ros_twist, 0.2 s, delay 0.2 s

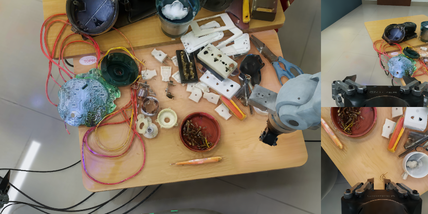R 319 -289 51, -1 -1 -100, 81 -59 0, 21. L 300 347 249, 79 -18 -59, -25 -97 -4, 104. Camera 132 8 1073, 28 -4 -96, -14 -99 0

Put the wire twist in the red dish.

right_twist: {linear: {x: 0.004, y: -0.024, z: -0.004}, angular: {x: 0.03, y: -0.04, z: -0.10}}
right_gripper: {position: 0.021}
left_twist: {linear: {x: 0.000, y: 0.000, z: 0.000}, angular: {x: 0.00, y: 0.00, z: 0.00}}
left_gripper: {position: 0.104}
